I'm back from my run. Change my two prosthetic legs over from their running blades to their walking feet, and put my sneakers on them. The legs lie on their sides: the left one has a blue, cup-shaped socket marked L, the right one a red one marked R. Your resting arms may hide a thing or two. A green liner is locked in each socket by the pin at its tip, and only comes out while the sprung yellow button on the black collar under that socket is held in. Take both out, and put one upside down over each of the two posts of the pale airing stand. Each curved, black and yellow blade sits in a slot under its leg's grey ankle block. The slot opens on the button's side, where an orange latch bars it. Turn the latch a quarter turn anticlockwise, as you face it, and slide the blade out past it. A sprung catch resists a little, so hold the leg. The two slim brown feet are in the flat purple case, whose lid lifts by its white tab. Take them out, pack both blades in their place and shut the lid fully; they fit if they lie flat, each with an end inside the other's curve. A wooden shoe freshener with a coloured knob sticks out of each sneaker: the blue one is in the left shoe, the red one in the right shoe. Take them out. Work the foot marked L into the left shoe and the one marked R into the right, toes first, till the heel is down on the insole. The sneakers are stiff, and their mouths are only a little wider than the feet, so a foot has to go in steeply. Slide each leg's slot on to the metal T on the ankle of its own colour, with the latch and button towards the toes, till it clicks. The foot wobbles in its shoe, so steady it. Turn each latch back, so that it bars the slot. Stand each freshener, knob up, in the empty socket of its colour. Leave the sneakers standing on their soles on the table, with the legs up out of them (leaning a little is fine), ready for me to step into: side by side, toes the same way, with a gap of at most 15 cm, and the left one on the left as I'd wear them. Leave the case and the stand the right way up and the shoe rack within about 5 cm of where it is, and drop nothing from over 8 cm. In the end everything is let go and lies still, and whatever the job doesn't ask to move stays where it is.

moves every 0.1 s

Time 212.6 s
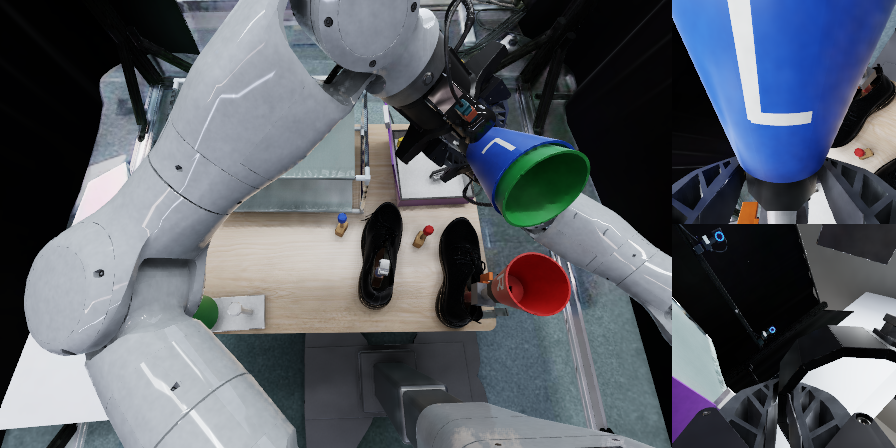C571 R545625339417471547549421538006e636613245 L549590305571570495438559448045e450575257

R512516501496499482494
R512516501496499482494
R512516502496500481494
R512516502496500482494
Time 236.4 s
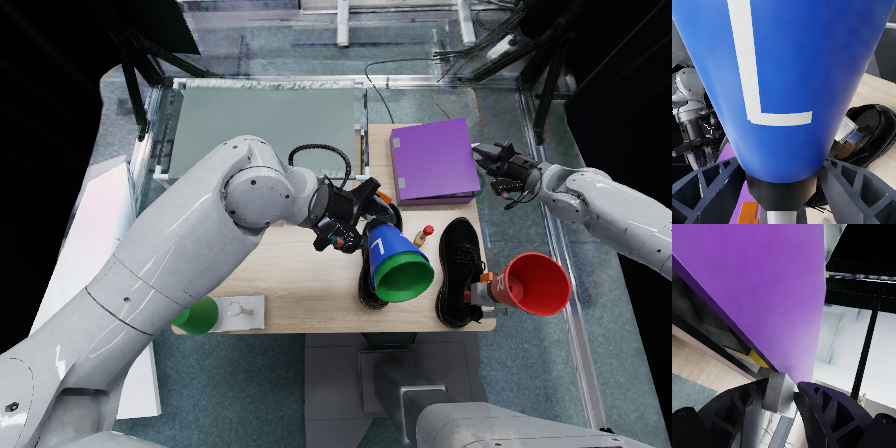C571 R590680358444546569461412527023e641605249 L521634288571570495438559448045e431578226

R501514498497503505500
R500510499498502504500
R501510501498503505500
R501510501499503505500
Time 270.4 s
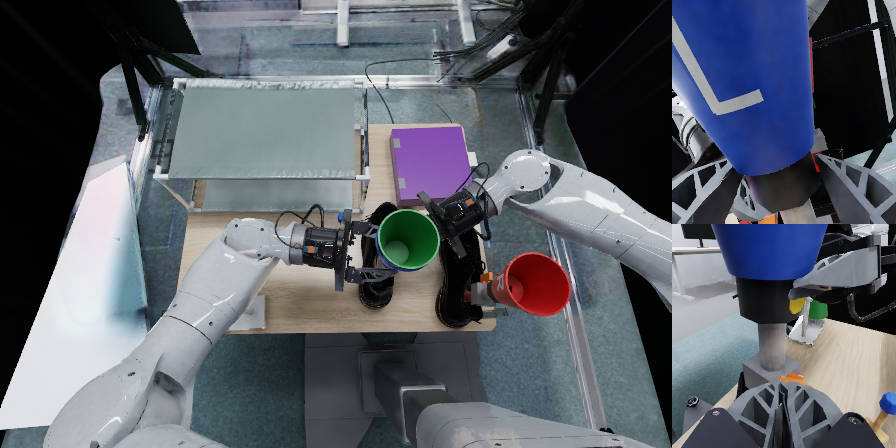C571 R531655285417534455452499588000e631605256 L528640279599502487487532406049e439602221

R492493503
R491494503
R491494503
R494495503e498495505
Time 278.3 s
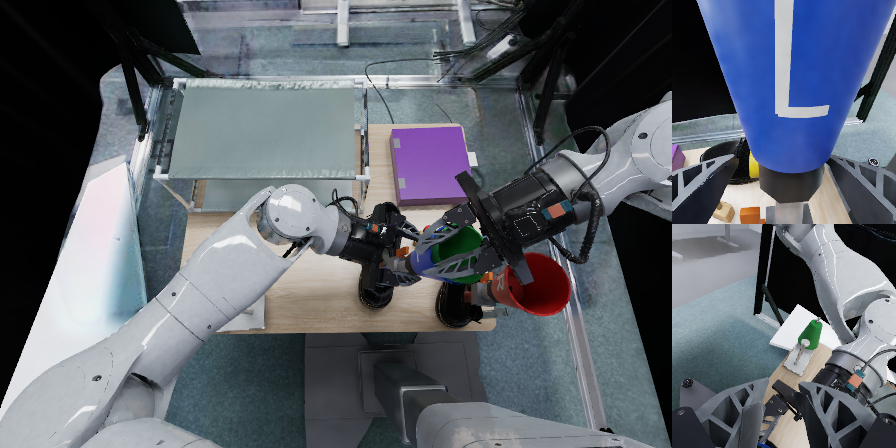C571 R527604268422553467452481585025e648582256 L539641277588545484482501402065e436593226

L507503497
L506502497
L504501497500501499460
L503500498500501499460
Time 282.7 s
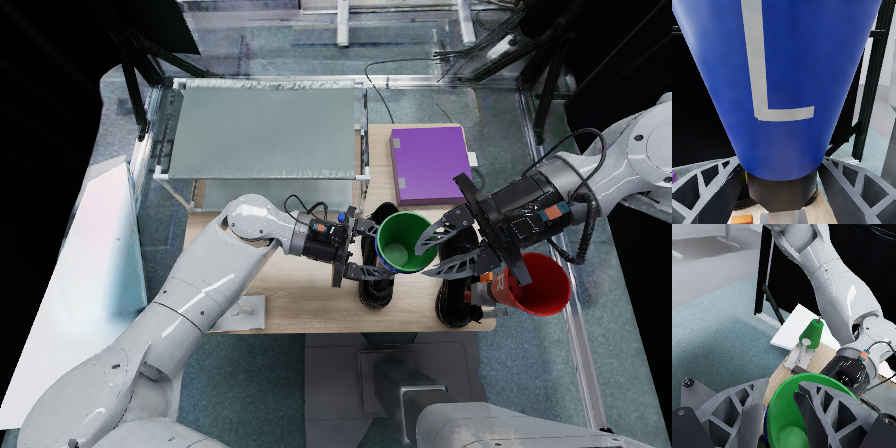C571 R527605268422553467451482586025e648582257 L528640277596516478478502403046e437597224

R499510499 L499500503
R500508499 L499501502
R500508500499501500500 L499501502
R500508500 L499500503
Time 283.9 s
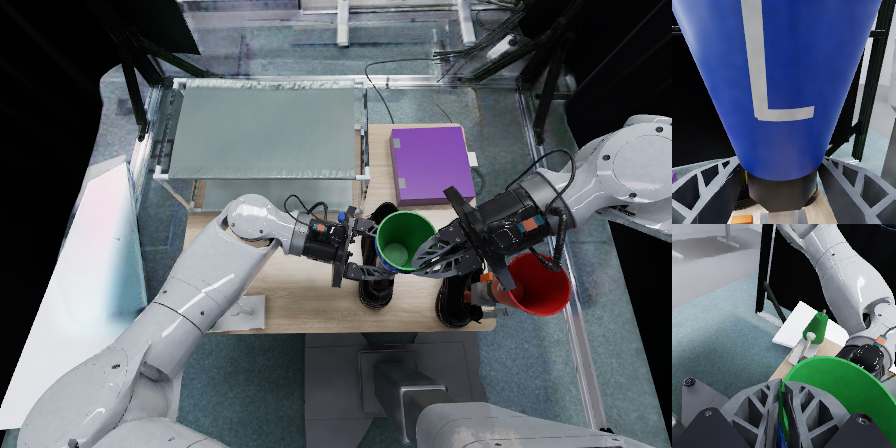C571 R527612267422553466452483586005e648585256 L528640277596516478478502403046e437597224

R500500501500500500495 L499500503
R500500501500500500495 L499501502
R500500501500500500495 L499501502
L499500502
L499500502
L499500502
L499500502
L499500502
L499500502
L499500502
L499500502
L500501502
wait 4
R501492500
R501485500
R500479500
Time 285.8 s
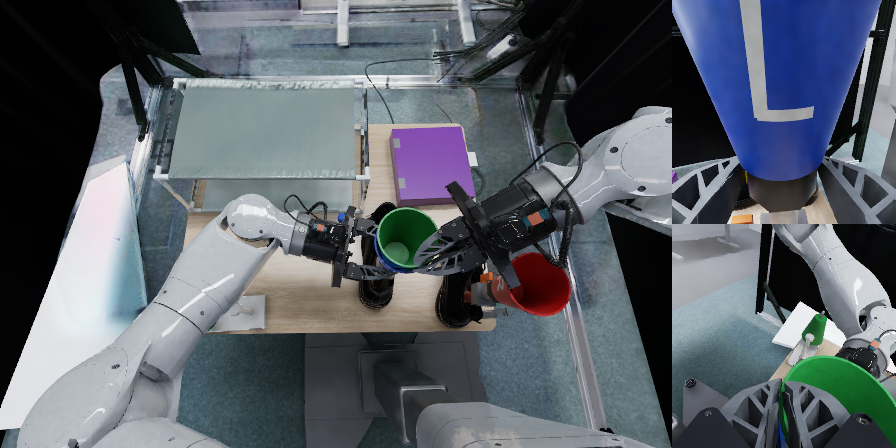C571 R527609268422553466452484586005e648583256 L528640277596516478478502403046e437597224

R500478500
R499462499
R499447499
R498440500
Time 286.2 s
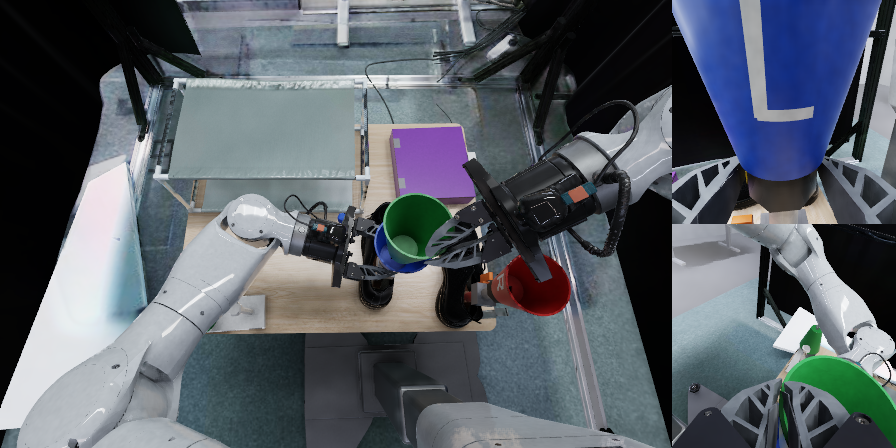C571 R527593268422553466452485586005e647578259 L528640277596516478478502403046e437597224

R499440501e489486512
R499464500e492495508
R498486499
R499498498
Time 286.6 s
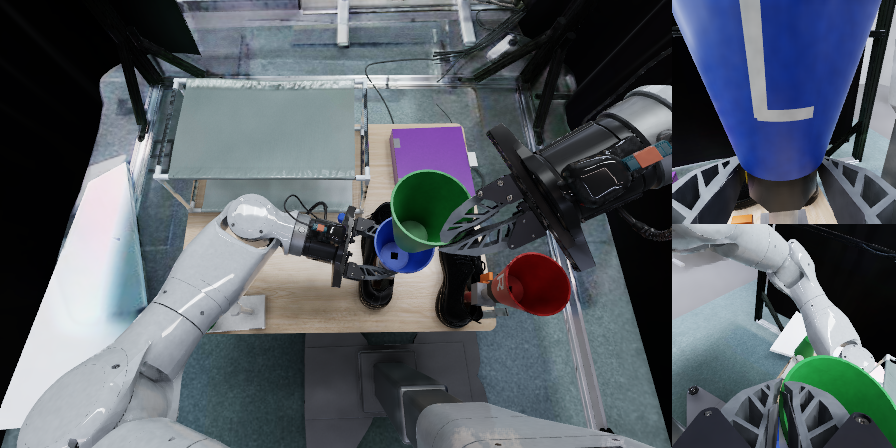C571 R527581268422553466452484586005e644575262 L528640277596516478478502403046e437597224

R499499499
hold
hold
R500499498
R500499498
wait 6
L499500503
L499500504
L500501503500499500532
L501500502500499500532
L500500500500500500526
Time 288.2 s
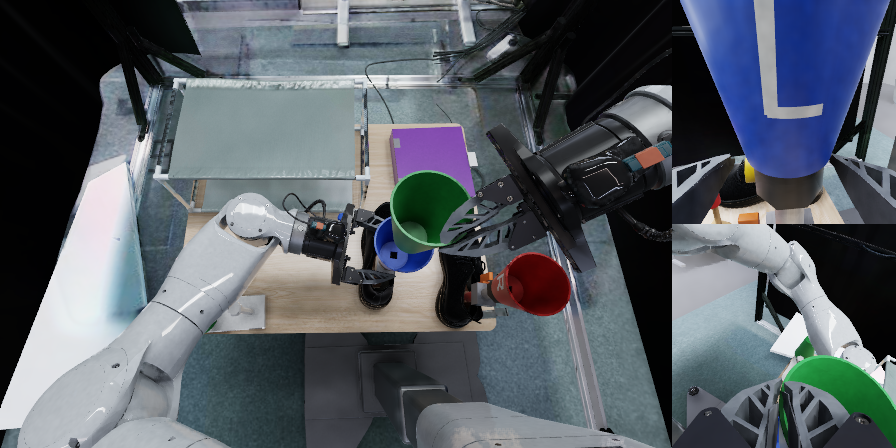C571 R527581268422553466452483586005e644575262 L527640279597517480479503402073e437597225

L501500498500501500507
hold
hold
hold
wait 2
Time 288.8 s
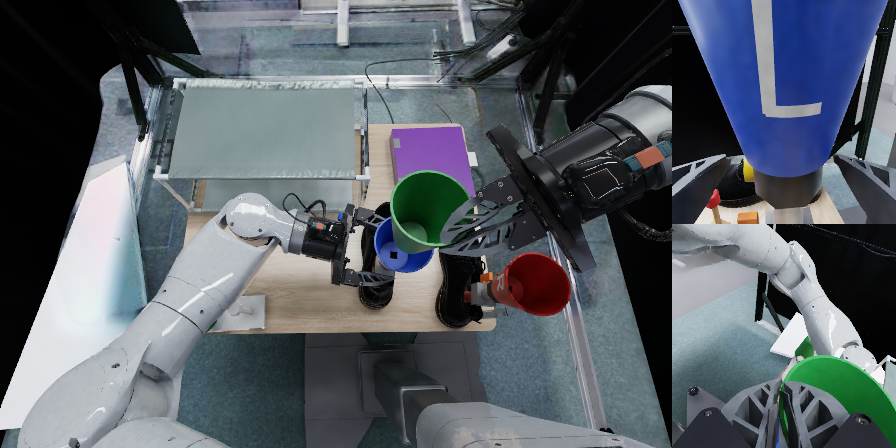C571 R527581268422553466452483586005e645575261 L527640279596517480479503402077e437597225

hold
hold
R506495506501502505496 L486497503
R512491512501504510496 L472494507
R516490516500505511496 L463494512500498501500
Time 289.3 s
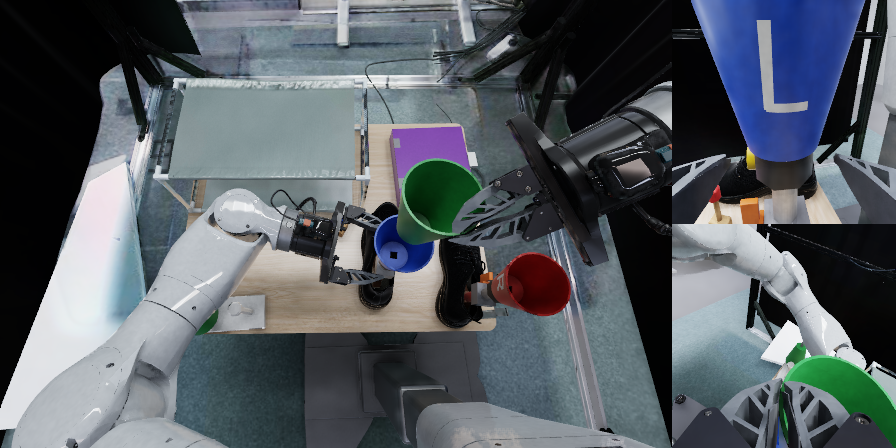C571 R530578271417546469456478587005e648577258 L521638280596516478478502403077e437596225

R512494511500503507496 L474496509
R512494512500503507496 L482489514498494501500
R514492514500504511496 L484479520496491500500
R517492518500506512496 L482475523496490500500
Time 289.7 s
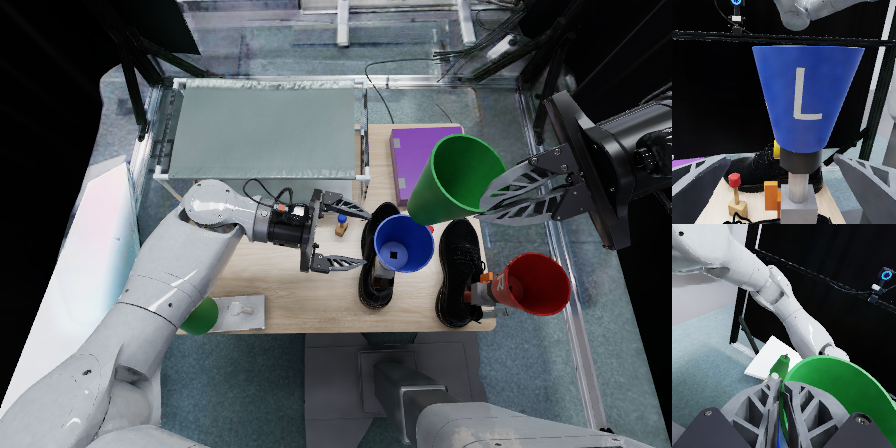C571 R535575276410533474463471589005e654580251 L513632286598515486487497401077e435592223

R511496511500504506496 L490485514498494500500
R510497511499503506496 L494484515497494501500
R513494515498504511496 L495477521495490500500
R517495519497505512496 L493472525495488500500
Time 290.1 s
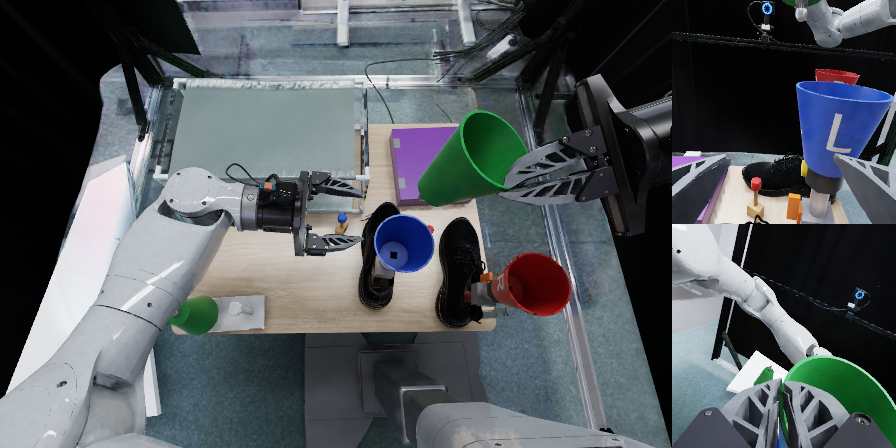C571 R540572280405520478472468590005e658582245 L510624294599515498499491400077e433588222

R511499512498503506496 L496484513497494500500
R510500512498504506496 L497483513498494500500
R513497515497504510496 L496477520495490500500
R516499519496505511496e503512488 L494472523495488500500
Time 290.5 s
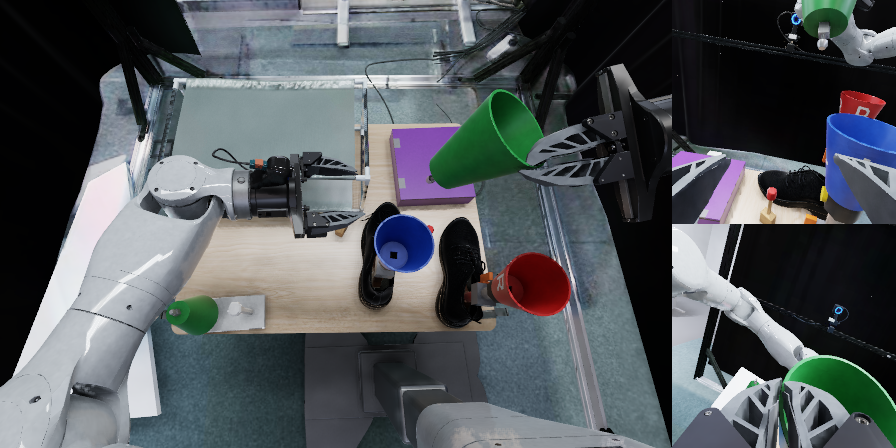C571 R546570286402507482480467592005e660584240 L509616302598515509512484402077e431584220

R516501520495505512496e502514488 L495472523495488498500
R517501520494505513496 L496472523494488496500
R514503518495504511496 L497477519495490497500
R514504519495505512496 L497477519495489496500
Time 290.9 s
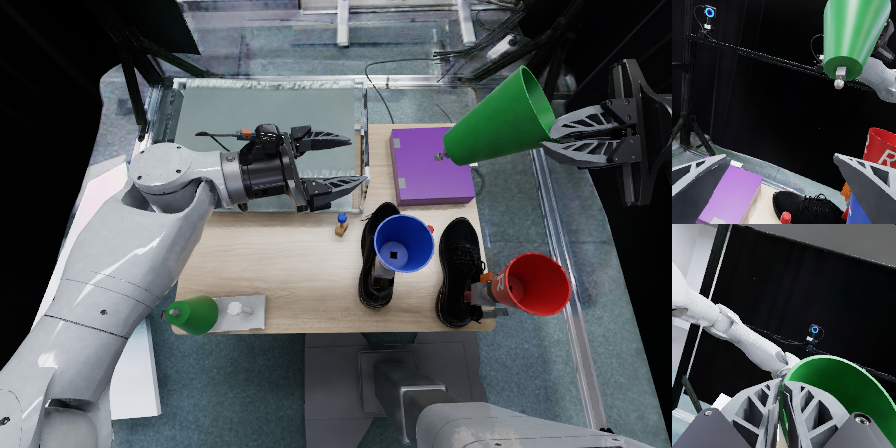C571 R552570293401488488492470595005e660589237 L508605311596511525527475407077e430580219

R515504521493505514496 L498474522494487494500
R511505516494504509496 L499482515495491496500
R510506518494504510496 L501485512494492493500
R514504523492505515496 L502482516493489489500
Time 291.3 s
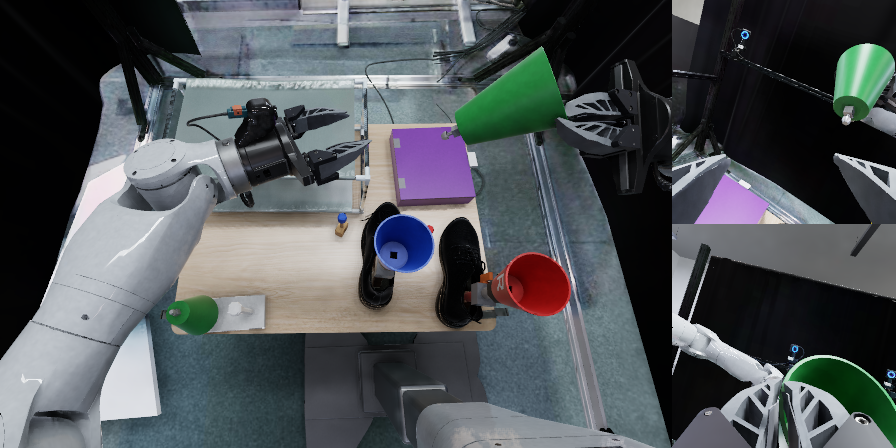C571 R557570301405470496503478598005e659593235 L508596318592503539537463415077e429578217

R514510526490506516496 L505485513491489488500
R511511525490506516496 L508488509491490487500
R509511526490505516496e482528500 L510493506491491487500
R507512526490505516496e479530501 L512496504490492486500
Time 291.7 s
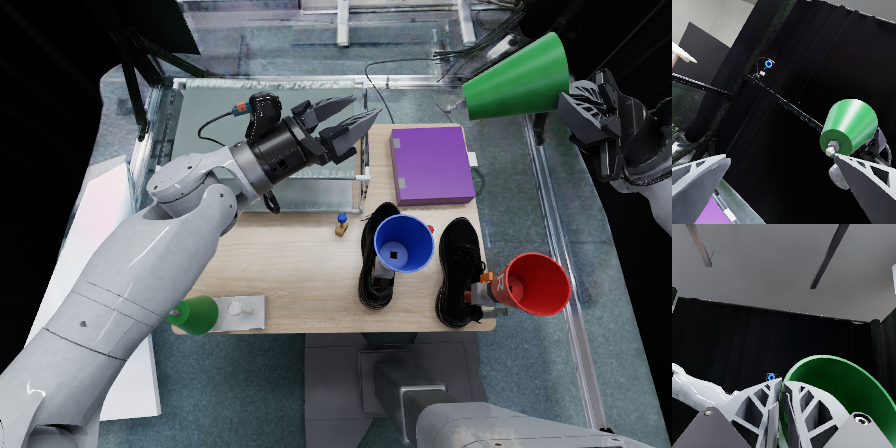C571 R562574311415449509514493599005e653602235 L511591323584492553540444428077e429578216

R505512526490505517496 L514500501489493486500
R502513525490505517496 L516503499489494486500
R497513525490504517496 L517504497489494486500
R493514526490503517496 L518504497488494487500
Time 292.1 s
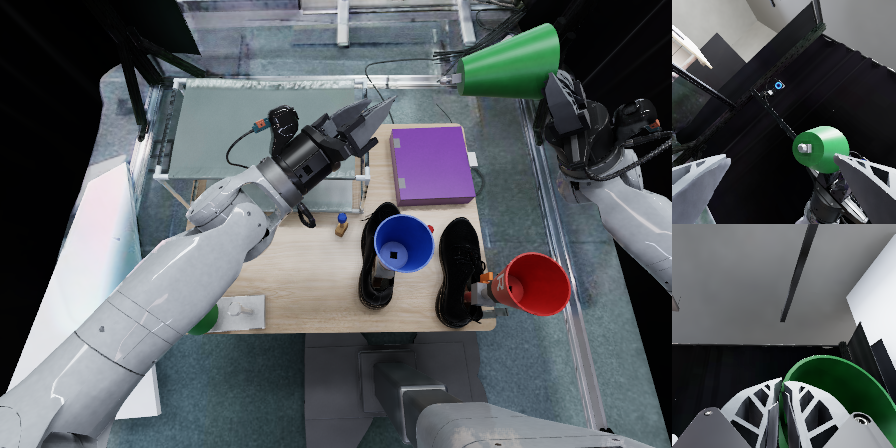C571 R564578322431431522520511597005e643613237 L516590324575484564533426442077e429579215

R489514526490502517496 L520504496487494487500
R488514525491502517496 L520503496487493487500
R491509514495501510496 L521504496487492488500
R495504504498500503496 L521502497487492489500
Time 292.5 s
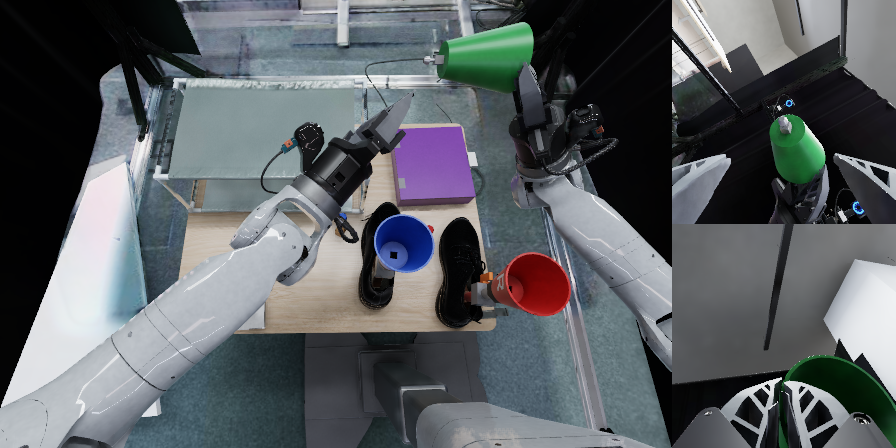C571 R560582329445422531519524595005e632619240 L524591324564485575524411461077e431584216

L522501498487492489500
L521499498487491490500e510527506
L521498499486490490500
L519494500487489490500
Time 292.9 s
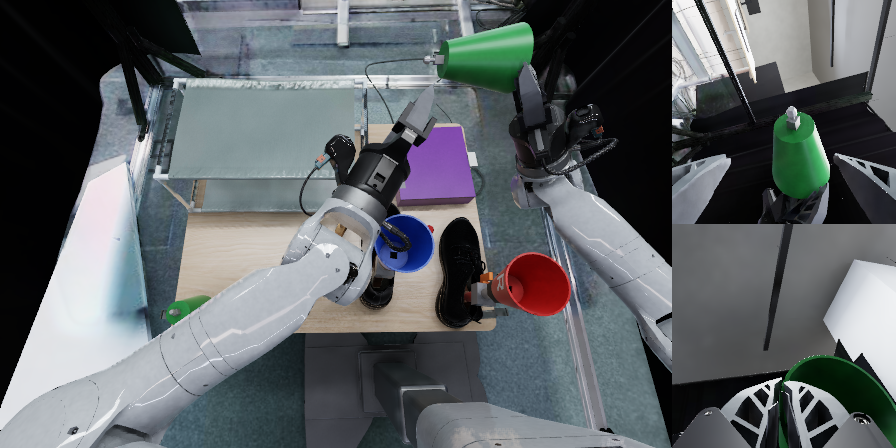C571 R560582329445422531519524595005e632620240 L531592324549493587516403484077e435594220

L520492501488489491500
L521491502489489492500
L519491503490489493500
L517492502491491495500
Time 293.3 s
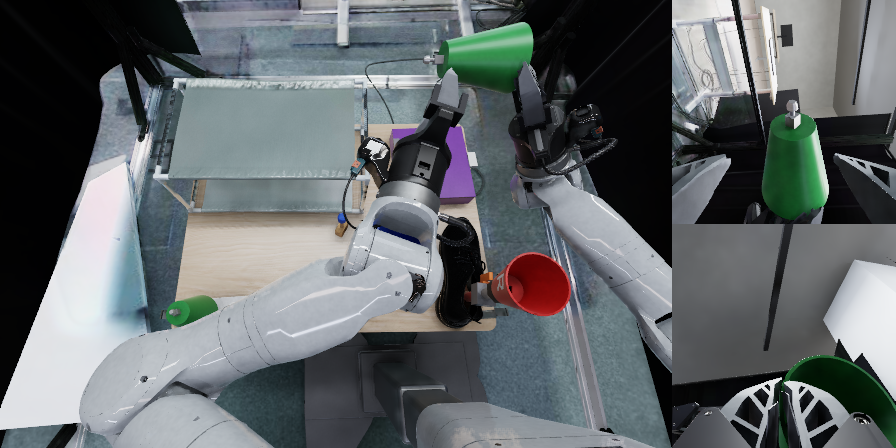C571 R560582329445422531519524595005e631620240 L537589326532505595507400503077e446606231

L514493502493493496500
L509495501497497497500e521518511
L507498501497498498500e522520505
L502502503494495498500
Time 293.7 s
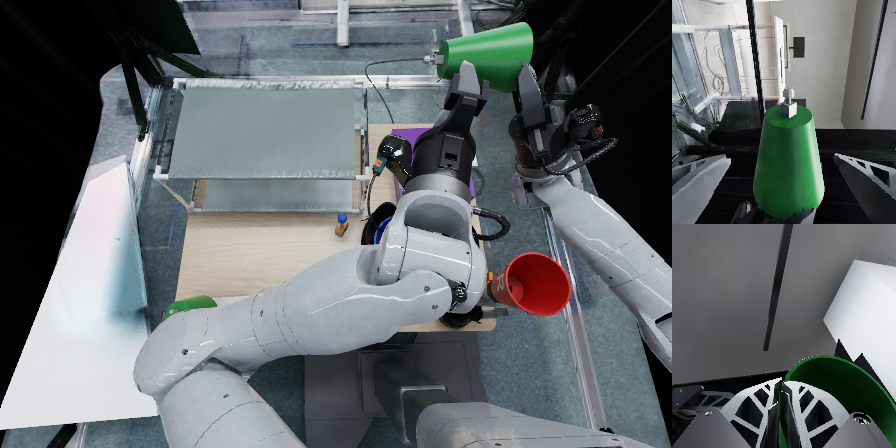C571 R560582329445422531519524595005e631620240 L541587326526510596503401510077e455611238

L504498503496495498500
L506498502497496498500e521512509
L506500502496497498500e524517505
L504501502495496497500
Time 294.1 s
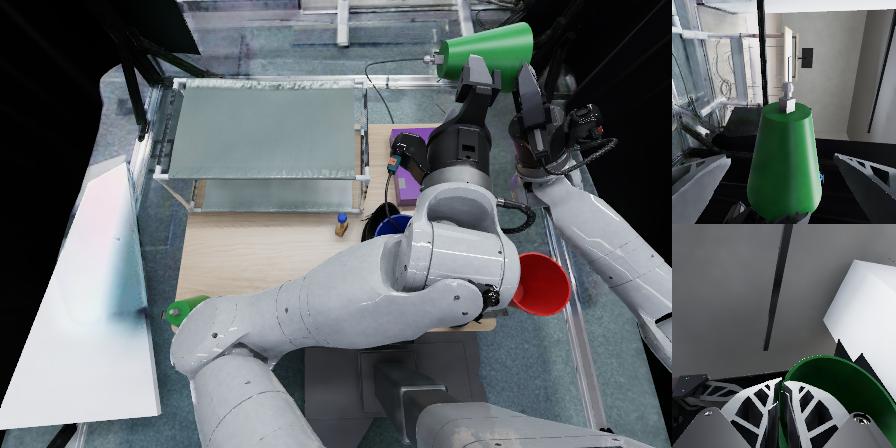C571 R560582329445422531519524595005e631620240 L543586327521514597499401515077e462615243

L503500502497496498500
L503500501e513508501
L501502501e508508496
L499503501
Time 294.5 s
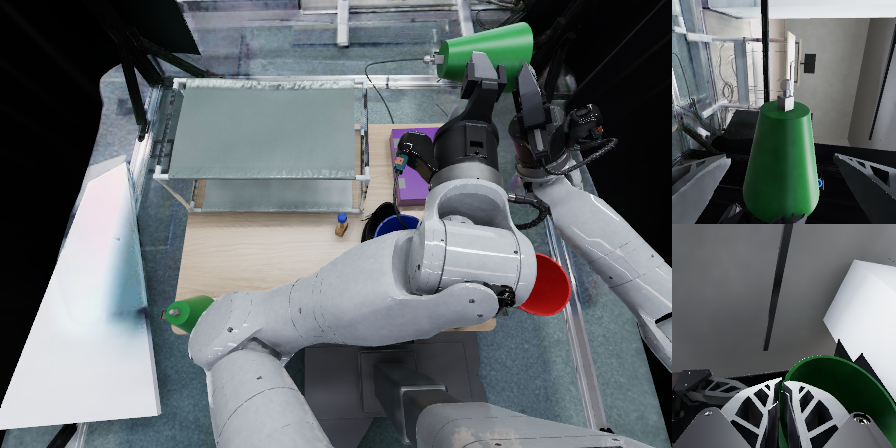C571 R560582329445422531519524595005e631620240 L544586327519515597498401516077e466617244

L499502501
hold
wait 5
L502501511499500502500
L504502519500499503500
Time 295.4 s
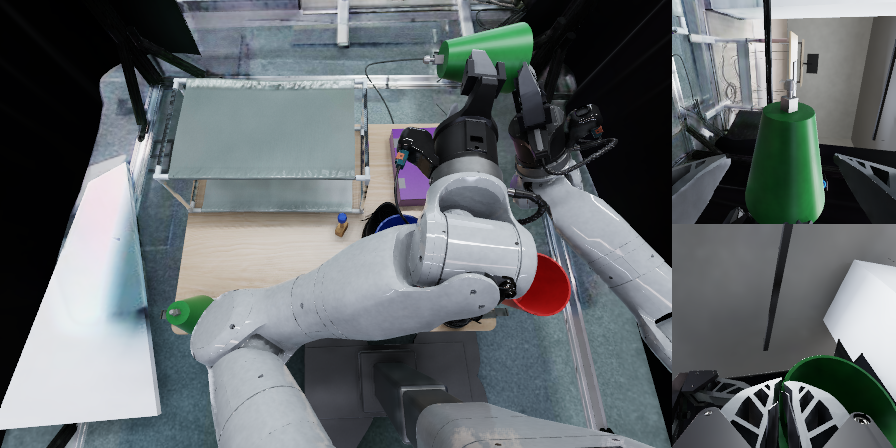C571 R560582329445422531519524595005e631620240 L544587330518517597499401517077e468617245

L504499520501499503500e522512501
L504500514e524516496
L501504511
L500503511
